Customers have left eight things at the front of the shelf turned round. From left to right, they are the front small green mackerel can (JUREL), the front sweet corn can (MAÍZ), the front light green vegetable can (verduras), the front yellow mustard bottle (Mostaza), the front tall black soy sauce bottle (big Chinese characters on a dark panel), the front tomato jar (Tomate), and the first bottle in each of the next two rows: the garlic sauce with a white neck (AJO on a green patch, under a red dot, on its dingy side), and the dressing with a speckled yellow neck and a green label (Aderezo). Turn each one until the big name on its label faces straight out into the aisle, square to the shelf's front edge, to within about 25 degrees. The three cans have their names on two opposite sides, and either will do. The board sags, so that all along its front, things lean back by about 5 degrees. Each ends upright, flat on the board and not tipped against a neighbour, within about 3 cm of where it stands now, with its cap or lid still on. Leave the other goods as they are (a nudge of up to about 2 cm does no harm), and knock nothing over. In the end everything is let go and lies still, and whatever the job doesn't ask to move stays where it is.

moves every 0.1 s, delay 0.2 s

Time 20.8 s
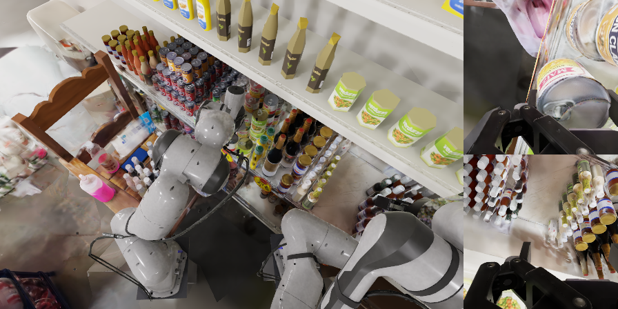C561 R607656296521588542406505535089e533682214 L499775419493600493544509589077e473650326

L495505500
L495506501
L495506501
L496505501
L498503501501499499514
L499502501501499499512
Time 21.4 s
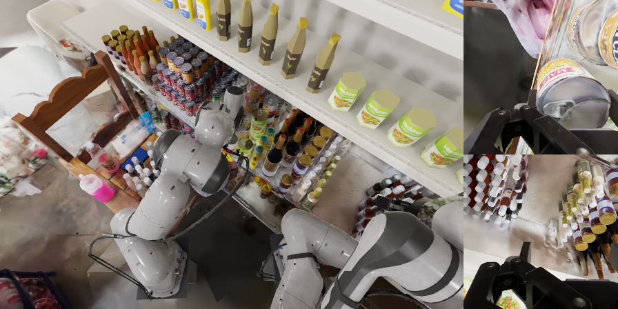C561 R607656296521588542406505535089e533682214 L498777419493599492544510589077e473650326

L499501501501500499512
L499501501501500499507
L500502500501505499500
L501502499500509499500
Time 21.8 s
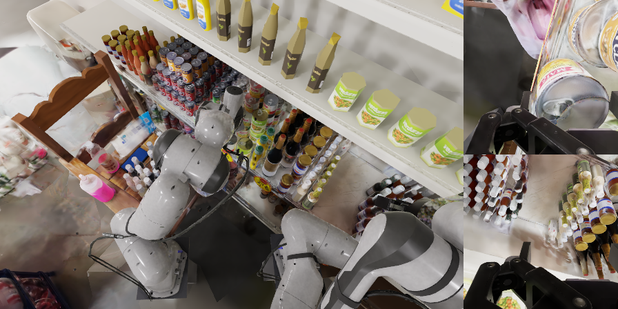C561 R607656296521588542406505535089e533682214 L497777420493600493544509589089e473650326

L502502497499520498500
L502502496498529498500
L501501496498539498500
L500500496498546498500
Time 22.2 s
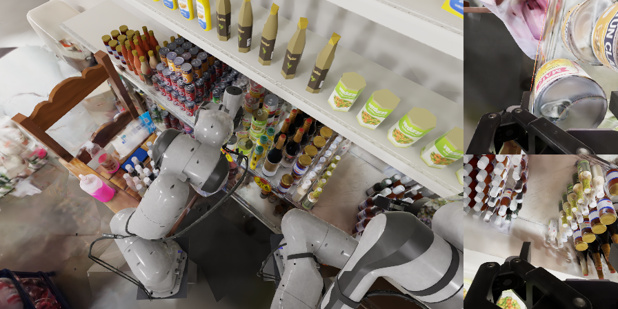C561 R607656296521588542406505535089e533682214 L498777420495600493557509582089e472650327

L500499496498544498500
L500499496498539498500
L499499496499529499500
L498499496500521500500
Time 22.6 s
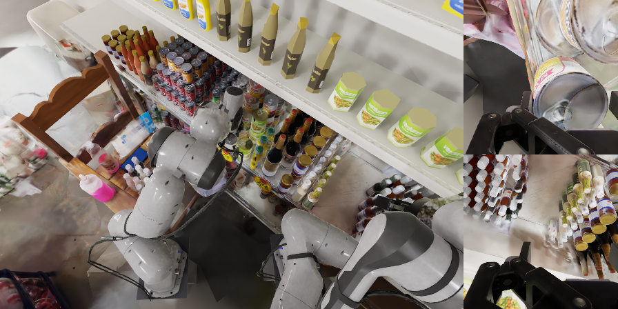C561 R607656296521588542406505535089e533682214 L499777420495600493586508550089e469649329

L498500496500513501500
L498500495500507501500
L497500495500504502460
L497500496501503502460
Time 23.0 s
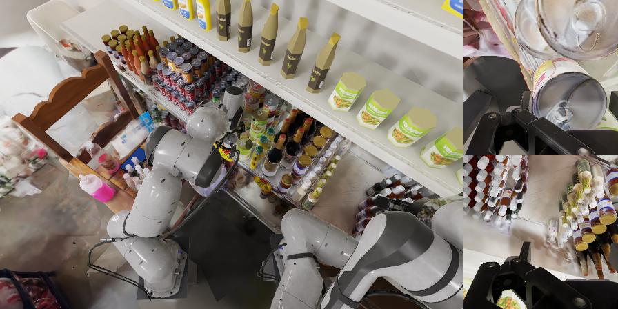C561 R607656296521588542406505535089e533682214 L500777420496600493593507536087e468649329

L496500496501502502460
L498500496500501501460
L497498496500500501460
L497497496500500501460
